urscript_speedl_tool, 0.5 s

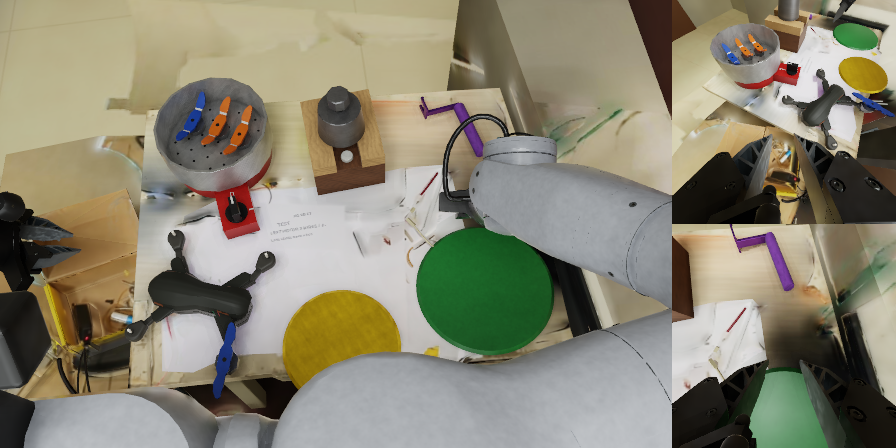R 156 839 419, 3 94 35, 100 -1 -6, 37. L -411 746 340, 49 82 31, 54 0 -84, 26. Camera 876, -6 90 43, 100 7 0

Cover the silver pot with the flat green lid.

speedl(in_tool([-0.031, 0.002, 0.035, 0.00, 0.00, 0.00]), a=5) # right
rq_move(142) # right
speedl(in_tool([0.000, 0.000, 0.000, 0.00, 0.00, 0.00]), a=5) # left
rq_move(174) # left
